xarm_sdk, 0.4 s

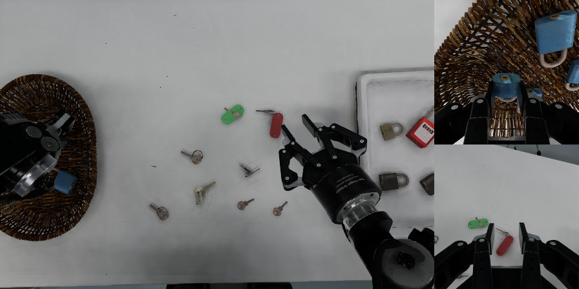R 406 -109 125, 75 37 -55, 44 -90 0, 35. L 391 319 51, 18 23 -96, -78 63 0, 30. Camera 311 5 703, 12 2 -99, 1 -100 -2
right.set_servo_cartesian([406.3, -109.4, 125.2, 179.8, -56.5, 26.5])
right.set_gripper_position(336)
left.set_servo_cartesian([390.8, 318.5, 50.9, 179.7, 16.7, -129.3])
left.set_gripper_position(290)

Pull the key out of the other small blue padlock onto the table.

right.set_servo_cartesian([406.2, -109.5, 125.1, 179.7, -56.3, 26.6])
right.set_gripper_position(347)
left.set_servo_cartesian([390.6, 318.8, 38.1, 179.6, 17.0, -129.6])
left.set_gripper_position(419)
